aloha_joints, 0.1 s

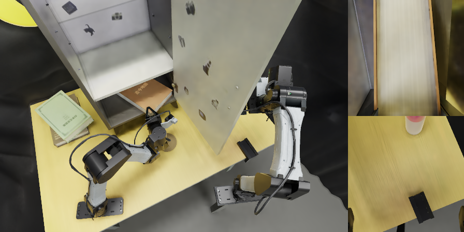R joints -14 77 98 -85 -6 -10, 272 -356 303, 45 0 -89, -3 -100 -2, 98. L joints -53 115 50 64 -68 91, 380 61 157, 97 25 -1, -1 4 -100, 40. Camera -122 -19 971, 50 -3 -87, -10 -100 -2
[-0.931, 2.004, 0.867, 1.123, -1.183, 1.594, 0.41, -0.241, 1.346, 1.715, -1.481, -0.111, -0.181, 1.00]

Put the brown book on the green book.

[-0.951, 1.971, 0.824, 1.347, -1.188, 1.774, 0.30, -0.241, 1.346, 1.715, -1.481, -0.111, -0.181, 1.00]
